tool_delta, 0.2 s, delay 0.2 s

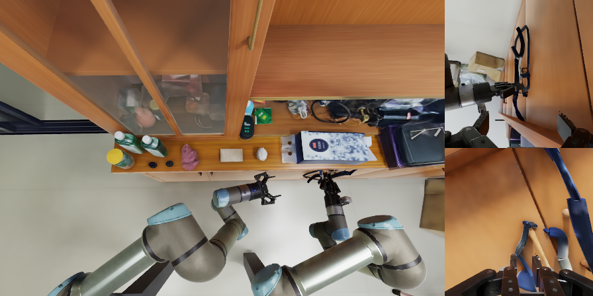R 583 1105 155, 6 25 97, 88 44 -17, 23. L 274 997 89, 91 35 21, -22 0 98, 88. Camera 926, 1 96 27, 100 -1 0

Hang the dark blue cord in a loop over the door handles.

R504498475500502498523 L500500500500500500501
